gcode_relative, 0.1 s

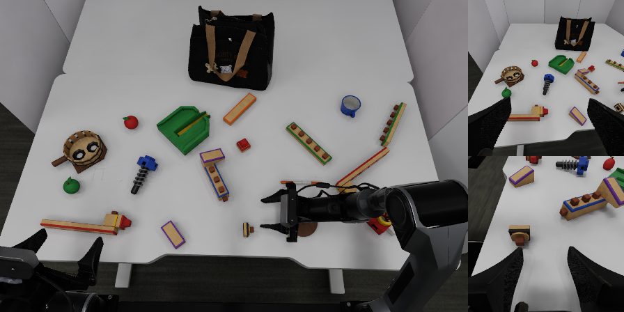R 236 -86 42, 8 82 -56, 99 -2 11, 58. L 108 286 268, 87 -10 -49, -11 -99 3, 101. Camera -3 -9 848, 44 1 -90, 3 -100 0

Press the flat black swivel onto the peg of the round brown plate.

T1 G91 G1 X-4.0 Y1.4 Z-0.4 A0.6 B0.6 C0.5 S57.4
